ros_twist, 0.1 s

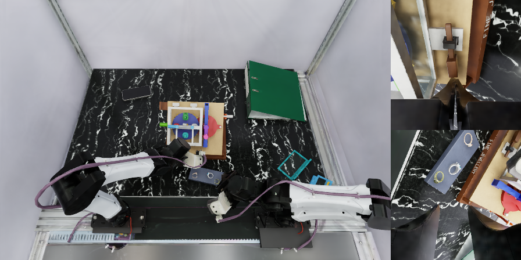R 116 -94 104, 38 57 -73, 59 46 66, 40. L 259 115 65, 61 -20 -77, -78 3 -63, 1. Camera -178 10 968, 51 1 -86, 0 -100 -1

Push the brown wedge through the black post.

right_twist: {linear: {x: 0.000, y: 0.000, z: 0.000}, angular: {x: 0.00, y: 0.00, z: 0.00}}
right_gripper: {position: 0.040}
left_twist: {linear: {x: 0.001, y: -0.017, z: 0.000}, angular: {x: 0.00, y: 0.00, z: 0.00}}
left_gripper: {position: 0.002}
